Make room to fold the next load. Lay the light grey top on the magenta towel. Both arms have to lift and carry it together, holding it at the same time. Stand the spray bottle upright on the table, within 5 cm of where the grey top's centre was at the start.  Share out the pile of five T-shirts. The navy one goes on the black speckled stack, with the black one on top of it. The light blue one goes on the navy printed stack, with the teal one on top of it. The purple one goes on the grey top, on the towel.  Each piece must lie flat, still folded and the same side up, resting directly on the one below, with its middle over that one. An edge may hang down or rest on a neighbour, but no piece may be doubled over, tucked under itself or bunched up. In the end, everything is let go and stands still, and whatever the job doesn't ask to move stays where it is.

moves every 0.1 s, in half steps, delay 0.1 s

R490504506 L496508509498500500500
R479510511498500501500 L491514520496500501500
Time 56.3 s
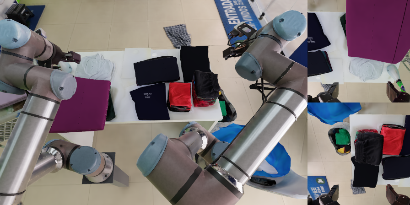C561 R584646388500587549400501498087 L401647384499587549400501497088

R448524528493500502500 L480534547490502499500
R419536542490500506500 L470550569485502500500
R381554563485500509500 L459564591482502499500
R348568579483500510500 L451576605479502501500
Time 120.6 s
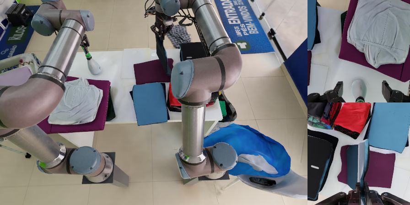C561 R509672458500600499408500460009 L392677427500600500402500479074

R486386467502416500490
R452414453502404500490
R421442437502394500490
R401462427502388500490
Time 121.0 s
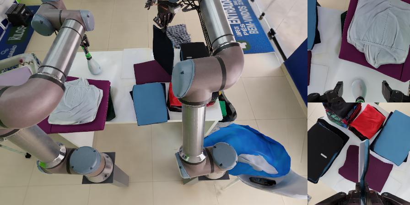C561 R507662454500600499426500433009 L392677427500600500402500479074

R386478420502384500490
R379488416500382500490
R385504415500386500490
R393514417502392500490
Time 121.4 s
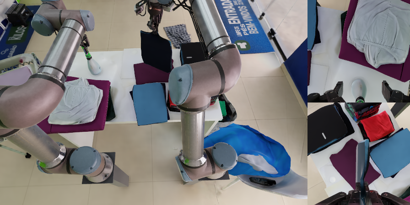C561 R493660445500600499466499406009 L392677427500600500402500479074

R422542418502408500490
R448566419502424500490
R476578401502448500490
R495582381502466500490
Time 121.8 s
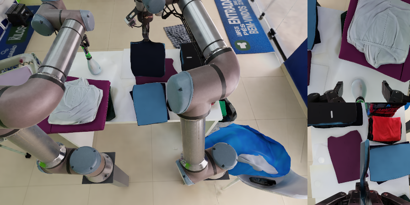C561 R484668434500600499504499400009 L392677427500600500402500479074

R506586361502480500490
R512588346502490500490
R516596337
R518604331
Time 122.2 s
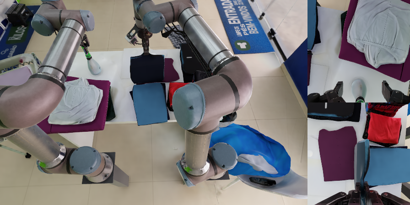C561 R485677419500600500510500401009 L392677427500600500402500479074

R518610329
R518614329
R518612331
R519610334
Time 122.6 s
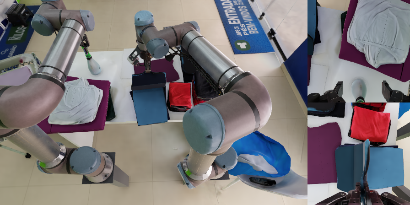C561 R487691399500600500510500401009 L392677427500600500402500479074

R518606338
R519604344
R516598354
R516596362
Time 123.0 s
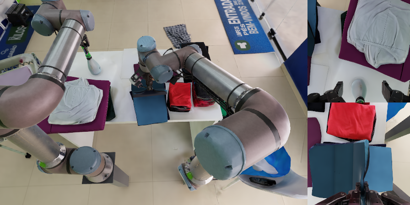C561 R489706377500600500510500401009 L392677427500600500402500479074

R513592373
R513590382
R512590396
R511592408
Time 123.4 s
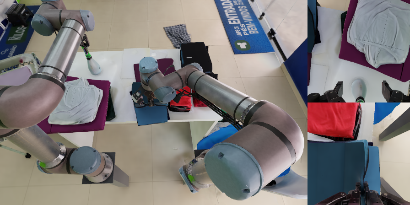C561 R491718363500600500510500401009 L392677427500600500402500479074

R509592424
R506592435
R504592450
R504592458
